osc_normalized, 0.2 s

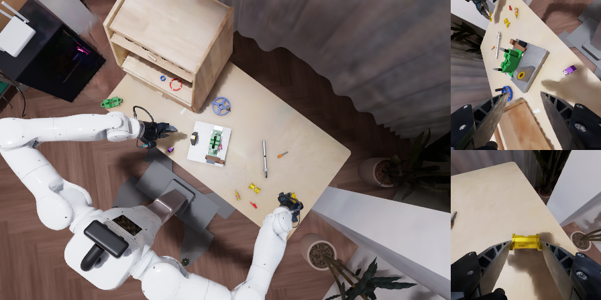R 467 -524 56, 51 -23 -83, -44 -90 -2, 54. L 393 138 165, 37 -51 -78, -66 44 -60, 57. Camera 429 -148 1280, 4 3 -100, 58 -81 0

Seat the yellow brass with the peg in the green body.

[-0.029, 0.192, 0.007, -0.012, -0.069, 0.067, 0.69, 0.000, 0.000, 0.000, 0.000, 0.000, 0.000, -0.33]
